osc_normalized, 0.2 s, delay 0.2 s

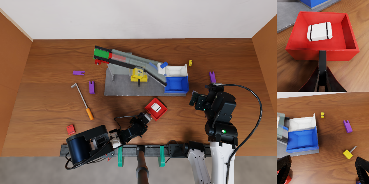R 258 -295 237, 75 -13 -65, -18 -98 0, 96. L 179 -32 32, 59 -61 -53, -72 -69 0, 10. Camera 49 9 891, 32 1 -95, 0 -100 -1

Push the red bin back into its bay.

[0.000, 0.000, 0.000, 0.000, 0.000, 0.000, -1.00, -0.005, 0.014, 0.126, 0.008, 0.017, 0.013, 1.00]
